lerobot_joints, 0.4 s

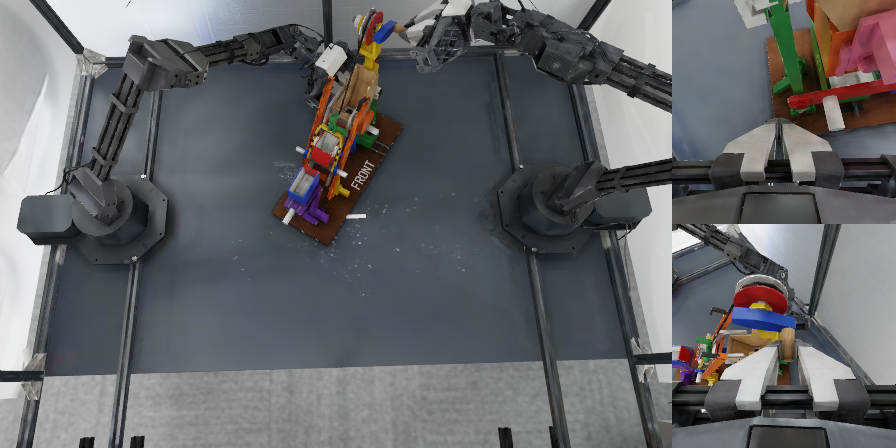R joints -41 -23 30 11 25 -13, 242 -145 305, 46 71 -54, 84 -54 0, 14. L joints 44 49 -20 -56 60 119, 296 -48 21, -36 -67 -65, -77 61 -20, 1. Camera -319 -13 968, 30 1 -95, -2 -100 -1
{"right_j1.pos": -41.2, "right_j2.pos": -22.9, "right_j3.pos": 30.1, "right_j4.pos": 10.8, "right_j5.pos": 24.7, "right_j6.pos": -12.7, "right_grip.pos": 22, "left_j1.pos": 44.2, "left_j2.pos": 49.2, "left_j3.pos": -19.8, "left_j4.pos": -55.9, "left_j5.pos": 59.6, "left_j6.pos": 119.5, "left_grip.pos": 2}

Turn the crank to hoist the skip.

{"right_j1.pos": -41.6, "right_j2.pos": -23.2, "right_j3.pos": 27.1, "right_j4.pos": 9.7, "right_j5.pos": 26.6, "right_j6.pos": -11.7, "right_grip.pos": 0, "left_j1.pos": 44.3, "left_j2.pos": 50.3, "left_j3.pos": -19.6, "left_j4.pos": -55.0, "left_j5.pos": 59.4, "left_j6.pos": 119.2, "left_grip.pos": 1}
